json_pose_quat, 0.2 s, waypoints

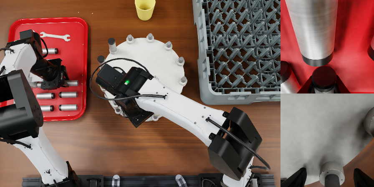R 219 50 116, -1 0 -100, -79 -61 0, 56. L 352 297 24, -3 -31 -95, 100 0 -3, 22. Camera 27 36 915, 30 -1 -95, -1 -100 0
{"right": {"position": [0.219, 0.050, 0.116], "rotation": [0.001, -0.898, 0.440, 0.004], "gripper": 0.056}, "left": {"position": [0.352, 0.297, 0.024], "rotation": [0.099, 0.697, 0.700, -0.120], "gripper": 0.022}}

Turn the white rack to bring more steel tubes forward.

{"left": {"position": [0.353, 0.299, 0.022], "rotation": [0.102, 0.693, 0.704, -0.121], "gripper": 0.010}}
